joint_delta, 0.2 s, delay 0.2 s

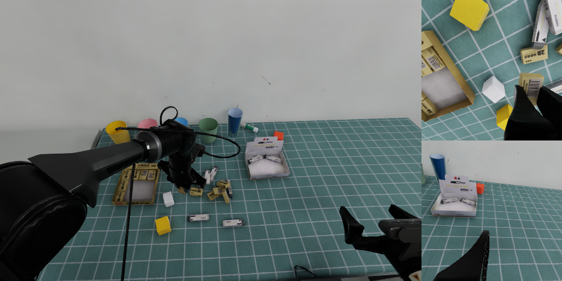R joints -5 1 0 -1 23 -7, 177 -318 177, 93 -10 -35, -5 -99 15, 100. L joints -32 107 -75 4 61 -8, 305 119 82, -1 2 -100, -46 -89 -1, 20. Camera 25 49 603, 66 -3 -75, -3 -100 1

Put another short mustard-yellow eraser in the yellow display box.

L603464544492477488494
